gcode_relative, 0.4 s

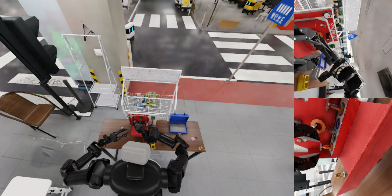R 504 83 203, 69 46 -55, -58 81 -4, 34. L 381 152 264, 46 -88 8, -87 -47 -12, 28. Camera -45 -56 1357, 62 2 -79, 5 -100 1

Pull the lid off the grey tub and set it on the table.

T1 G91 G1 X-5.2 Y-3.9 Z3.8 A0.0 B0.0 C0.0 S33.0
T2 G91 G1 X0.0 Y0.0 Z0.0 A0.0 B0.0 C0.0 S28.4
